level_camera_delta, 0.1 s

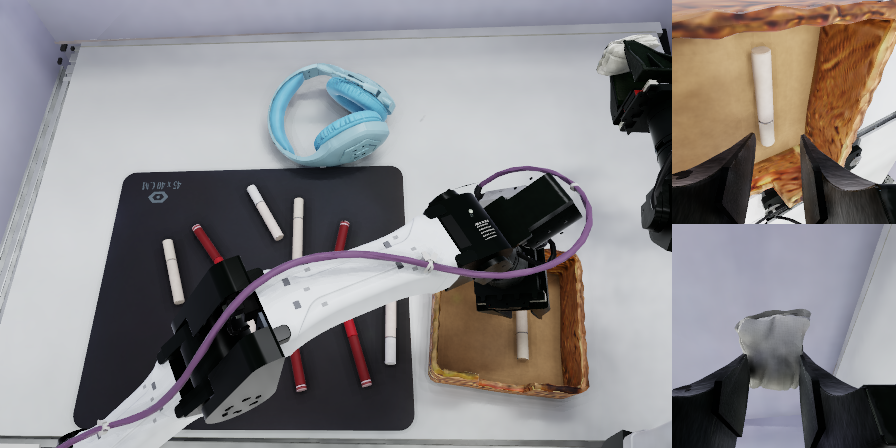R 355 519 487, 8 6 99, -1 100 -6, 37. L 219 676 210, 48 87 11, 88 -47 -11, 34. Camera 737, -4 89 45, 100 4 0

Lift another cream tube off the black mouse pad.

R498501500500499500463 L423443533511496503501
